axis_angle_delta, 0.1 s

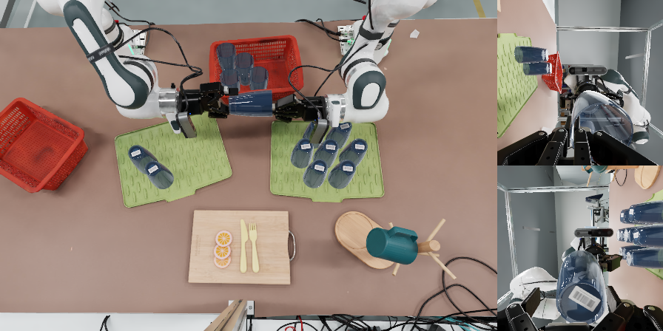R 411 16 303, -1 100 2, -1 2 -100, 90. L 416 90 261, 2 -100 3, 0 3 100, 7. Camera 891 64 1040, -35 -3 -93, 0 100 -3

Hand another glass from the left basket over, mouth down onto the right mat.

right position: 0.8 1.2 -1.0; rotation: -0.20 -0.96 0.21 0.4; gripper: 8.6
left position: 0.0 0.0 0.1; rotation: -0.77 0.62 -0.14 0.1; gripper: 0.0
